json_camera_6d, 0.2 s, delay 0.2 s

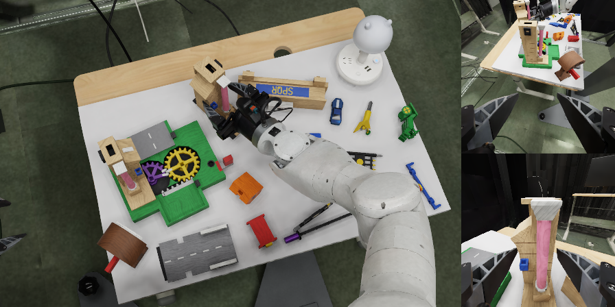R -26 -132 1221, -65 -56 51, 73 -65 22, 69. L -432 133 1019, 55 -4 84, 49 82 -28, 69. Camera 1230, 0 -32 -95
{"right": {"position": [-0.026, -0.132, 1.221], "rotation": [-0.207, -0.512, -0.834, 0.727, -0.651, 0.219], "gripper": 0.069}, "left": {"position": [-0.432, 0.133, 1.019], "rotation": [0.677, -0.566, -0.470, 0.491, 0.823, -0.284], "gripper": 0.069}}

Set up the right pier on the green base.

{"right": {"position": [-0.033, -0.137, 1.225], "rotation": [-0.206, -0.513, -0.834, 0.727, -0.651, 0.220], "gripper": 0.066}, "left": {"position": [-0.432, 0.133, 1.019], "rotation": [0.677, -0.566, -0.470, 0.491, 0.823, -0.284], "gripper": 0.070}}
